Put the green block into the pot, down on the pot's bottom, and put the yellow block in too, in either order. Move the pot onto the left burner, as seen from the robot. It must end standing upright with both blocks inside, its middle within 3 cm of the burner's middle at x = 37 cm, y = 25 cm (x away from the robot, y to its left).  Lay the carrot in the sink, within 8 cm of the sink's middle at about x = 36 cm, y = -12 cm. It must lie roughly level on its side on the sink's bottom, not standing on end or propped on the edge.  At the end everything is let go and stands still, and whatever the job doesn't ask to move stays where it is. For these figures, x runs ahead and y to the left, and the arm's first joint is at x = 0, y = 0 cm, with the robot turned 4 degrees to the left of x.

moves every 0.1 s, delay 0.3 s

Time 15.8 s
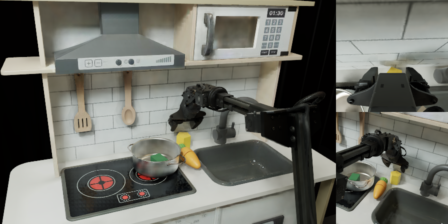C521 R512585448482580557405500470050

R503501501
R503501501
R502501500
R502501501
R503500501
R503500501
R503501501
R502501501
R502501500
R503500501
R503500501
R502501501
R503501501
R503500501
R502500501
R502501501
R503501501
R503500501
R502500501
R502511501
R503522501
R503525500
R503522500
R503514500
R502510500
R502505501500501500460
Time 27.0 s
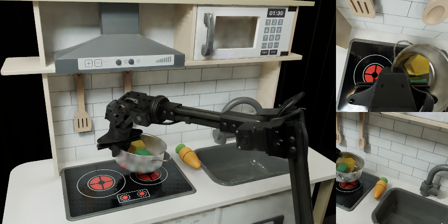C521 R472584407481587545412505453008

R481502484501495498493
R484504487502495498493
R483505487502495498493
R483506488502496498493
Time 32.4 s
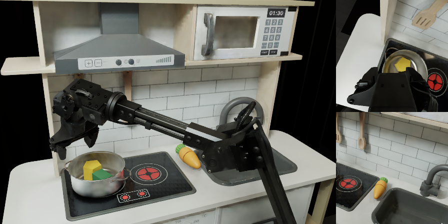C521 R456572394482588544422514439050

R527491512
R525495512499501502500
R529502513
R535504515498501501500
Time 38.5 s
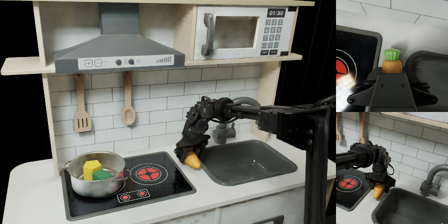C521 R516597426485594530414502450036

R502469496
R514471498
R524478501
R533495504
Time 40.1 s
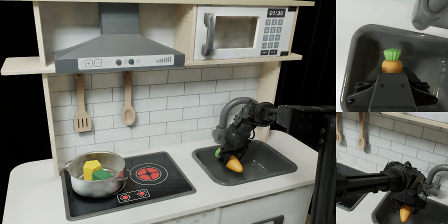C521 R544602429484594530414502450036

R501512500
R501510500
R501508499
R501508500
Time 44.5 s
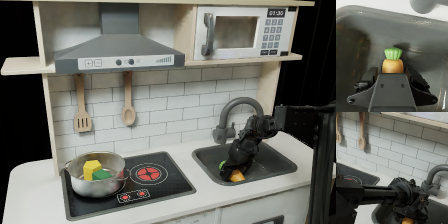C521 R547610429484595528414500450050

R503458485
R503473486
R502485492
R503493493
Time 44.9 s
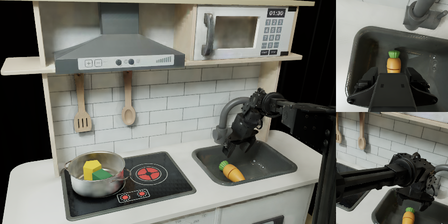C521 R546592428482594528414499450050

R503494492
R502495491
R502496493
R502498496
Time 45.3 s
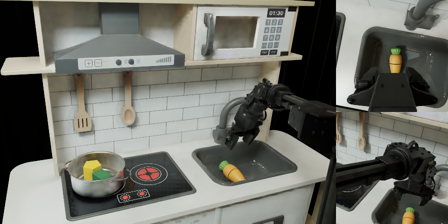C521 R547585425482594530414500449050

R502500498
R502500498
R502500497
R502500498
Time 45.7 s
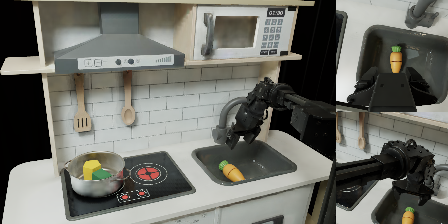C521 R547584424482594531414500449050

R502500498
R502500498
R502500498
R502500498
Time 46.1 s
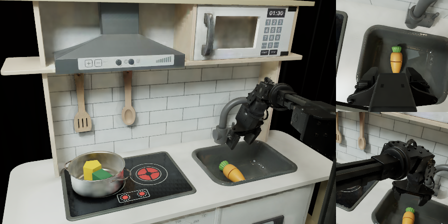C521 R547584424482594530414500450050

R502500498
R502500498
R502500498
R502500498
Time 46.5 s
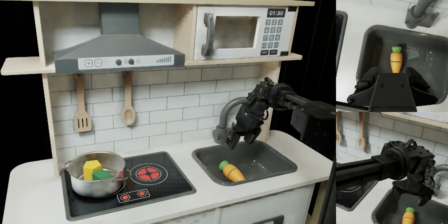C521 R547584424482594530414500450050

R502500498
R502500498
R502500498
R502500498
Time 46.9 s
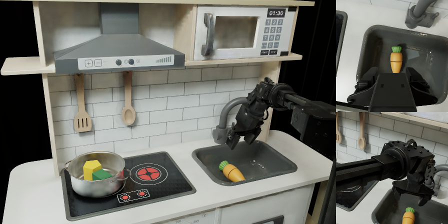C521 R547584424482594530414500450050

R502500498
R502500498
R502500498
R502500498
R502500498
R502500498
R502500498
R502500498
R502500498
R502500498
R502500498
R502500498
R502500498
R502500498
R502500498
R502500498
R502500498
R502500498
done
